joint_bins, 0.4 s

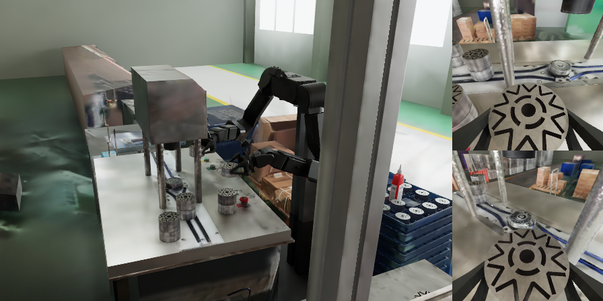R joints -23 22 42 -101 -30 -7 28, 491 -31 109, 78 57 -25, 59 -81 1, 75. L joints -4 -12 11 116 19 -11 -40, 429 261 119, 96 -13 -26, -14 -99 0, 74. Camera 1005 1739 780, -33 -88 -34, -94 35 0

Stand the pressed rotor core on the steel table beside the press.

133 146 120 128 115 141 118 86 142 145 109 121 104 136 126 86
